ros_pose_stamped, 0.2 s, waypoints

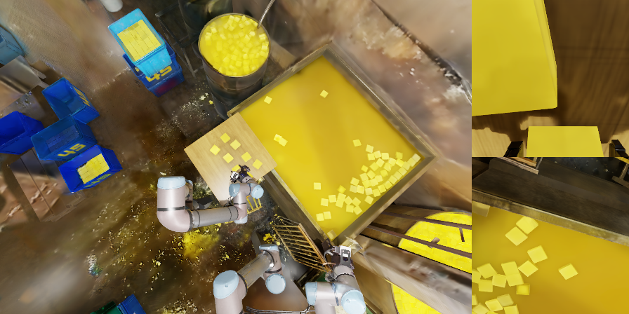R 375 -409 1071, 49 0 -87, 2 100 1, 88. L 432 237 741, 19 64 -75, -95 30 1, 66. Camera 323 160 2077, 13 9 -99, 57 -82 0
right_pose: {position: {x: 0.3750, y: -0.4093, z: 1.0707}, orientation: {x: 0.012, y: 0.967, z: 0.003, w: 0.253}}
right_gripper: {position: 0.0876}
left_pose: {position: {x: 0.4318, y: 0.2373, z: 0.7414}, orientation: {x: -0.551, y: 0.755, z: 0.215, w: 0.284}}
left_gripper: {position: 0.0665}

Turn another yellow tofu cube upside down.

left_pose: {position: {x: 0.4332, y: 0.2345, z: 0.7436}, orientation: {x: -0.537, y: 0.742, z: 0.238, w: 0.323}}
left_gripper: {position: 0.0498}
